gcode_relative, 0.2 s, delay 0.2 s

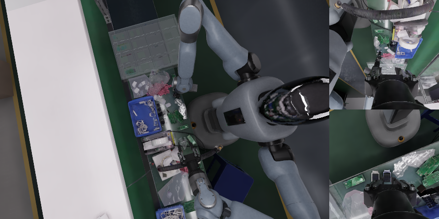R 284 -257 23, 8 -4 -100, 38 92 0, 23. L 358 50 368, 0 -71 -70, 100 0 0, 45. Camera 436 -23 1200, -4 -13 -99, -96 27 0

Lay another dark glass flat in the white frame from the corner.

T1 G91 G1 X0.5 Y0.3 Z0.3 A0.0 B0.0 C0.0 S16.8
T2 G91 G1 X0.0 Y0.0 Z0.0 A0.0 B0.0 C0.0 S44.8
